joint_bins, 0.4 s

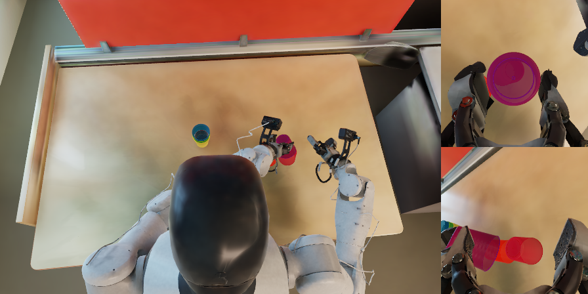R joints -99 -59 117 -101 -18 -11 42, 455 -420 189, 89 27 -36, 2 -81 -58, 101. L joints 39 -109 -27 -60 34 33 -32, 450 -286 181, 50 -60 -62, -44 -79 42, 59. Camera 6 -10 1323, 36 -2 -93, -6 -100 0

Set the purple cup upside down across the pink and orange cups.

124 143 126 116 99 149 132 217 108 121 160 141 150 127 116 103
